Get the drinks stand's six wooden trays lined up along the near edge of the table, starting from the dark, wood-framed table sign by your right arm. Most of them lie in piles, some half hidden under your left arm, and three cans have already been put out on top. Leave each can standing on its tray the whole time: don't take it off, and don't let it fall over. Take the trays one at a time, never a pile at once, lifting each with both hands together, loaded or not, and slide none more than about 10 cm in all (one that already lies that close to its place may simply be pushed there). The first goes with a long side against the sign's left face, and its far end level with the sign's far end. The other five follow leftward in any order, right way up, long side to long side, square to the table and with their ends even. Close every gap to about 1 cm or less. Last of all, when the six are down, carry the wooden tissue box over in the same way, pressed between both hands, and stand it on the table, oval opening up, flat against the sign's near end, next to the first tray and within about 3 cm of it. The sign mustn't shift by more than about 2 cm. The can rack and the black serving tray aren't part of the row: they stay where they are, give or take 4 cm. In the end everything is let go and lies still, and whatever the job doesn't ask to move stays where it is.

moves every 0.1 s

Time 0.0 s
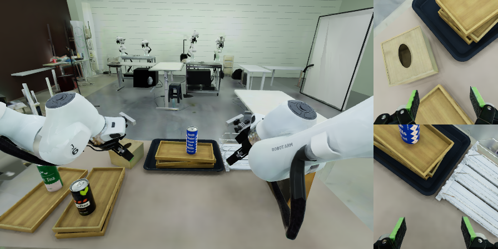C526 R550608392481584551581484557084e596504264 L437610397517585550581516443085e390503270

R499499502501498498500 L502500501499498499500
R498498504501495496500 L504500501498495498500
R497496509503490492495 L508501504495490496495
R497496513504487490495 L510501505494487494495
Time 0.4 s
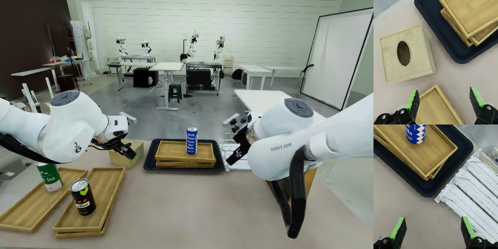C526 R549608393482584552574477563084e596504265 L438610397517586548585512449084e391503271

R496497517505484487492 L513501507492484493491
R495498518505481485500 L515502507492481492500
R494499519505481484492 L516502507491480493492
R495500518505481484495 L516502508491480493500
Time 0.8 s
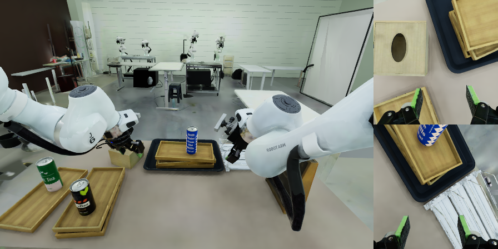C526 R547607401486583553545457579073e593504272 L444611400514590541597495477073e396503277

R495501518505481484491 L515502507491480493491
R495502519504481484495 L515501508492480494495
R495502519504481484492 L516503507492480494491
R494502519504481484500 L515502507492479495495
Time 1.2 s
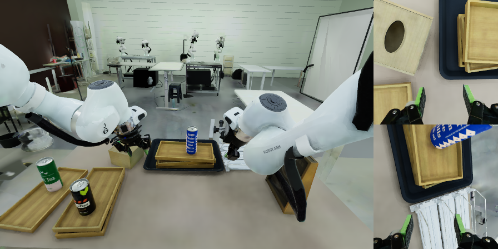C526 R544608408490583555509446583063e592504279 L450612403512593533598484508064e398504284

R494502519504481484492 L515502507492479495491
R495503519504481484495 L515502507492479496495
R495502519503481484491 L515502508493479496491
R495502518503480483495 L515502508493479497495
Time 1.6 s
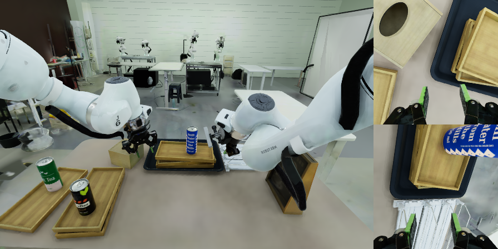C526 R542609415493582557471444578053e590506287 L456614405509596526589480540054e401506291

R494502518503481483492 L515502507493479497491
R493503518503481484495 L516502507492479497500
R494504519502481483492 L515502508493478498491
R494503519502481483495 L515502508493478498495
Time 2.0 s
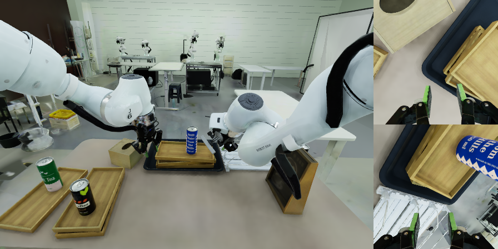C526 R540610422497581558437453562044e589508294 L462615408507598518571483568044e403508299

R493503519502481483492 L516502507494479499491
R493504518502481483495 L515502507493479499495
R494504518502481483492 L515502507494478500492
R494504519502482483495 L515502508494478500500
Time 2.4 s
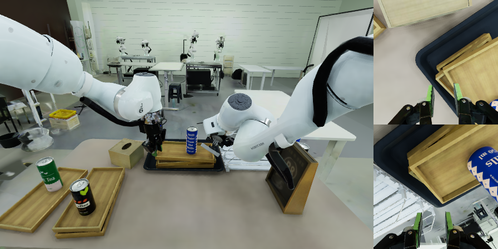C526 R537612429500580560413471539035e587511301 L468616410504599510545489589035e406512307

R494506519501482483492 L516503507494478501492
R494507519501482483495 L515503507494478501495
R494507516501483485493 L514502508495480501492
R496507514501485486500 L512501506496483501500
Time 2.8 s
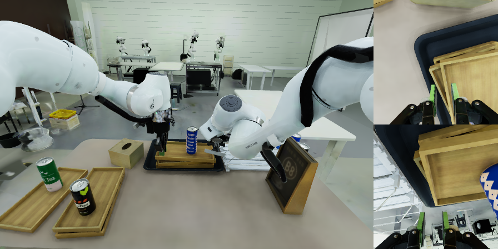C526 R535615436503579562401492515026e586514308 L474618412501600503516497599027e410517314

R497506510500490490500 L508501504497488501495
R497505508500494494500 L506501503498492501500
R498502504500497497500 L502500502499496500500
hold
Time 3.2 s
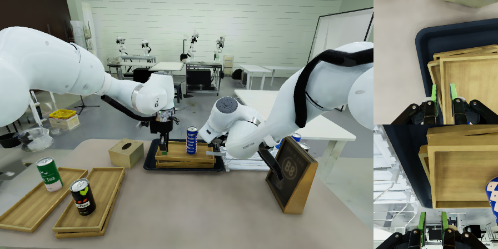C526 R534617438504579562400500506025e585516311 L476618413500600501507499600024e412519317

hold
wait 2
R500506501 L500506499
R500512501 L500513499
R500518501 L500519500
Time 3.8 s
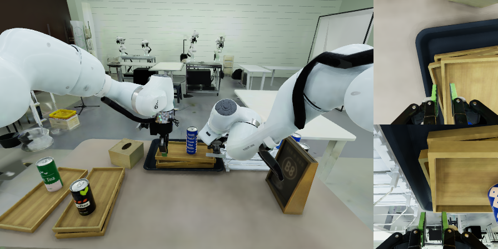C526 R534621438505579561400501507025e585517312 L475621413500600500507500600024e412519317

R500517502 L501519501
R500510501501500501476 L500512501500500500477
R499505501501500501476 L500506500500500501477
R500500501500500500478 L500501501500500501480
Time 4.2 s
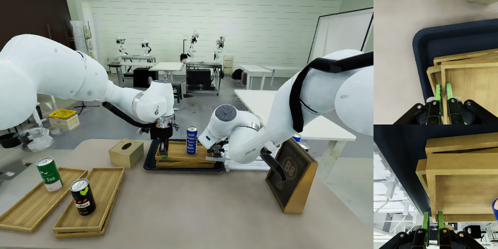C526 R534624438504578562400500506010e584518314 L476625413500600500507500600009e413520319

R500500501500500500487 L500500501500500500490
R500500501500500500495 L500500501500500500495
R500500501500500500495 L500500501500500500495
R500494501500500500495 L500494501501500500495
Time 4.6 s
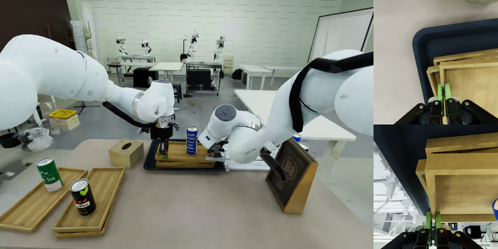C526 R534624438504579562400500506006e584518314 L476625413500600500507500600006e413520318

R500488501 L500488501
R500483500 L500483500
R500482498 L500482499
R501490498 L500490499
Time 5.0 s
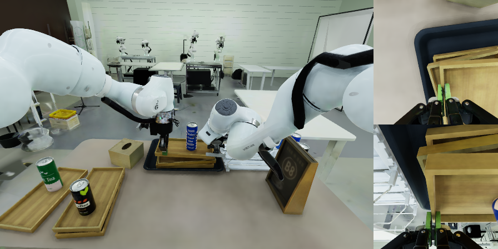C526 R534619439504578562400500506006e584517312 L476620413500600501507499600006e412519317

R501496499 L501497499
hold
hold
hold
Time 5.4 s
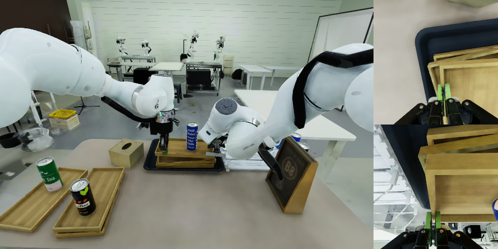C526 R534619438504579562400501506006e585516311 L476620413500600501507499600006e412519317

hold
R500497494500501500495 L499497496500501500495
R500495488500503500495 L497495493500502500495
R501491474500506500495 L496491486499506500495
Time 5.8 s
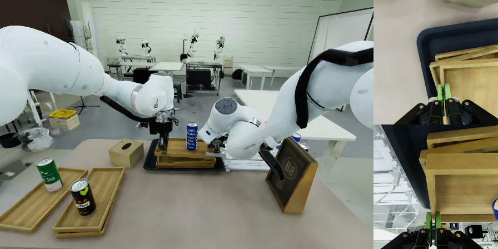C526 R534618437505579562400500508006e585515310 L475619412500600501508499600006e412518316

R502490465500508500495 L495490481499508500495
R505490453500511500495 L498490476500511500495
R507491447501513500495 L499492474500513500495
R511494443501515499495 L503495475500514499495
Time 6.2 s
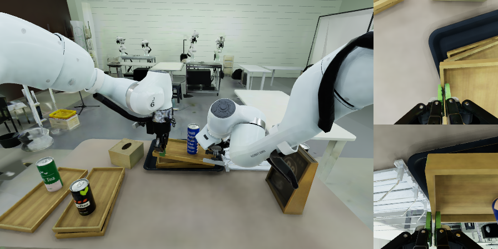C526 R536614416516579560403500525006e586508294 L474615403499600501526500597006e410513308

R512495443501515499495 L506497476500515499495
R514498444500516500495 L510499478500516499495
R514500443500517500495 L512500479500516500495
R515501443500517500495 L515502480500516500495
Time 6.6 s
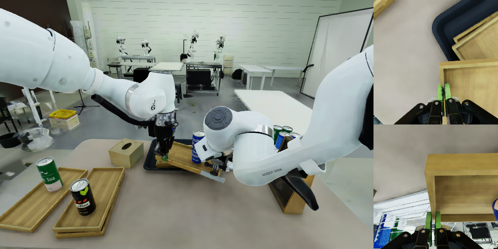C526 R541613396528579555410500544006e588505279 L478614395500600501545500589006e409511304

R514502443500517500495 L516503480500516500495
R514502443500517500495 L519503481500517500495
R514502444501518500495 L521503483500517500495
R515504444501518500495 L525505483500518500495
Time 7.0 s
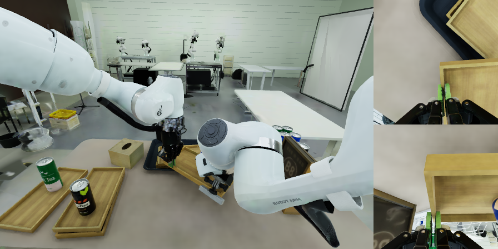C526 R548615370542578545427500568006e592504263 L487616386500600501568500573006e411511302

R517505444500518500495 L529506483500518500495
R518505445500519500495 L535507485500519500495
R518505446500520500495 L537506487500520500495
R518507449500520500495 L541508489500520500494
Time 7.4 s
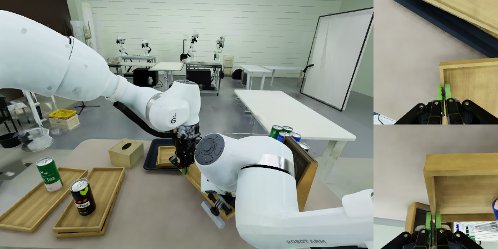C526 R554617350552579534445500584006e595505254 L499618381500600501584499554006e414513304

R519508451500520500495 L544509489500520500494
R520508458500520500495 L549509494500520500494
R520509463500520499495 L551510497499520501494
R521511473501520499495 L553512503499519501494
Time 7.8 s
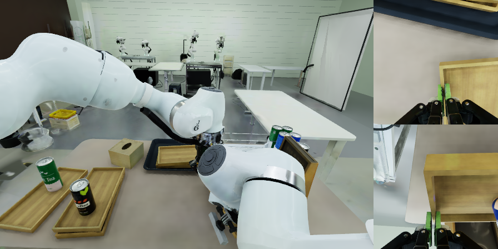C526 R563621330560579514476501597006e598506249 L522623377501600500597499524006e425523313

R522512478501519499495 L555513507500519501494
R523515489500517500495 L554515512500517500494
R523516496500515500495 L551517516500515501494
R523518503500510500495 L542517516500510501494
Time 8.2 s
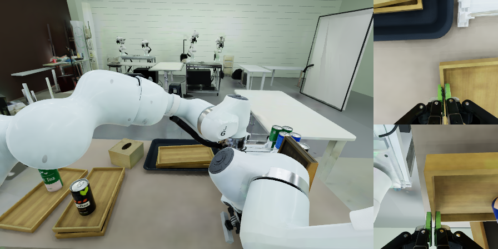C526 R573628325562579500499501600006e596506250 L543630381501600500600499500006e440540321

R523518504500507499495 L535517513500506501494
R520514503501503499495 L524512508
R515511502 L517509505
R511508501 L510506503
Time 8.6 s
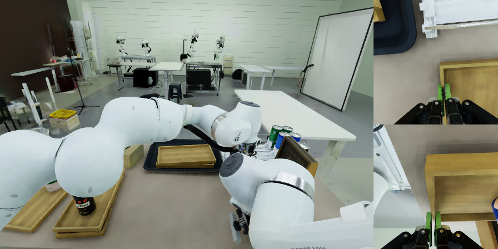C526 R579633326562578497503501600006e595505252 L553635383501600500600499497006e449555322

R510507500 L509504502
R507504500 L504503502
R504502500 L502502501
L499502501
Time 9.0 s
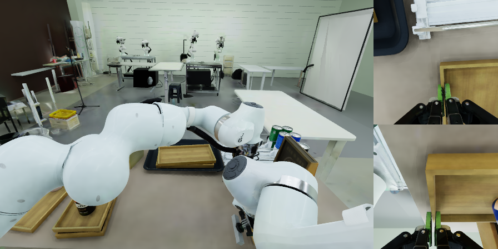C526 R581635326562578498503500600006e595505252 L555636383501600500600499497006e451559322

L499502501
L499502501
L499502501
L499502501
L499502501
L499502501
L499502501
R501500499500501500514 L499502501500501500514
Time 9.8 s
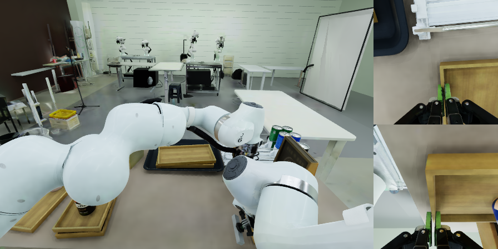C526 R581635326562578498503500600006e595505252 L555636383501600500600499497006e451559322

R501500499500501500511 L499501501500501500511
R500493499500500500510 L498494501500501500511
R496485501 L500484501
R489477497500499502500 L492473502501500500500
